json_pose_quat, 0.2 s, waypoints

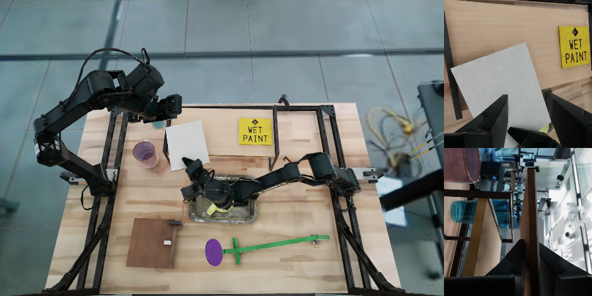R 44 125 199, 73 68 -3, -1 6 100, 5. L 135 161 330, 22 -45 -86, -11 -89 44, 32. Camera -300 -7 1038, 42 1 -91, 0 -100 -1
{"right": {"position": [0.044, 0.125, 0.199], "rotation": [0.291, 0.269, 0.666, 0.632], "gripper": 0.005}, "left": {"position": [0.135, 0.161, 0.330], "rotation": [0.232, 0.965, -0.026, 0.119], "gripper": 0.032}}

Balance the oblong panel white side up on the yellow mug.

{"right": {"position": [0.043, 0.126, 0.203], "rotation": [0.246, 0.208, 0.693, 0.645], "gripper": 0.000}, "left": {"rotation": [0.232, 0.965, -0.027, 0.119]}}
